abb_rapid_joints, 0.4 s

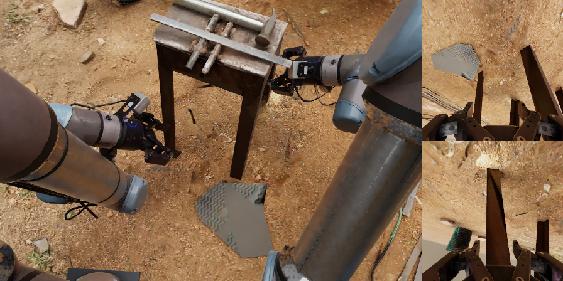R joints 69 -50 116 -161 -32 -96, 634 -119 -219, 35 78 -52, -94 30 -18, 65. L joints 76 -62 147 -202 -126 38, 400 133 -211, 22 -67 -71, 89 44 -14, 85. Camera 80 3 529, 40 4 -92, 5 -100 -2
T_ROB_R: MoveAbsJ [68.8,-50.0,116.4,-161.1,-32.2,-96.1], vmax, fine, tool0;
T_ROB_R: g_MoveTo 64.6;
T_ROB_L: MoveAbsJ [76.1,-62.4,147.4,-202.4,-126.1,38.1], vmax, fine, tool0;
T_ROB_L: g_MoveTo 84.6;

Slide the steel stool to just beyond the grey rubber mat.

T_ROB_R: MoveAbsJ [68.2,-48.8,116.6,-162.1,-30.4,-97.1], vmax, fine, tool0;
T_ROB_R: g_MoveTo 59.8;
T_ROB_L: MoveAbsJ [90.9,-62.0,125.4,-151.6,-139.5,84.3], vmax, fine, tool0;
T_ROB_L: g_MoveTo 83.9;
